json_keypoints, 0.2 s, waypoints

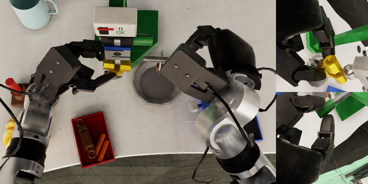R 314 -79 212, 32 48 -82, 94 -30 19, 16, tips 4 72 129, 2 96 125, -44 44 62. L 342 55 159, -20 -90 -38, -98 21 2, 17, tips 17 -70 128, 17 -90 131, -33 -36 59. Camera 65 55 777, 34 -6 -94, -18 -98 0
{"right": {"points": [275.9, -137.6, 309.5, 297.2, -74.2, 208.3, 330.6, -84.7, 215.0], "thumb": [4.0, 71.8, 129.3], "index": [2.5, 95.6, 124.6], "middle": [-43.6, 44.4, 62.1]}, "left": {"points": [366.5, 163.2, 204.8, 324.3, 58.7, 159.8, 360.5, 51.0, 158.8], "thumb": [17.4, -69.6, 128.1], "index": [16.6, -90.4, 131.1], "middle": [-32.7, -36.3, 58.9]}}

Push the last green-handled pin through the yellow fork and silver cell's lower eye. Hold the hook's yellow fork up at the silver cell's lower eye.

{"right": {"points": [275.9, -137.6, 308.9, 303.8, -75.7, 209.5, 322.6, -81.6, 213.1], "thumb": [4.0, 71.9, 129.2], "index": [2.4, 95.6, 124.6], "middle": [-43.6, 44.4, 62.0]}, "left": {"points": [367.6, 164.4, 218.3, 334.7, 65.3, 158.3, 354.3, 61.1, 157.9], "thumb": [17.4, -69.8, 128.1]}}
